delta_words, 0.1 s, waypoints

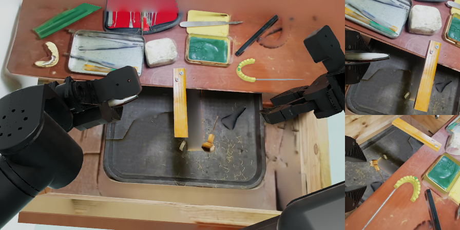R 258 845 83, -48 87 -11, 67 45 59, 44. L -81 851 94, 21 97 13, 29 6 -95, 18. Camera 1056, 5 100 8, 100 -5 0

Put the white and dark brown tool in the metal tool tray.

R left 15 down 41 near 39 tipaway 2 cw 7 tipright 6 close 1 L left 3 up 21 away 54 tipnear 2 cw 12 tipleft 3 close 18
